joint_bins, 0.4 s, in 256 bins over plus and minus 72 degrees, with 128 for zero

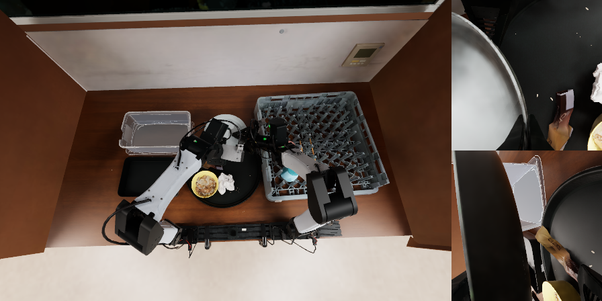R joints 12 100 50 13 -52 62, 374 -30 135, 31 88 -36, -17 -32 -93, 73. L joints -32 91 76 -51 7 66, 305 28 168, 26 -33 -91, -94 14 -32, 4. Camera 35 25 895, 36 0 -93, -4 -100 -1

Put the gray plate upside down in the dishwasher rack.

128 128 128 128 128 128 182 128 128 128 128 128 128 0
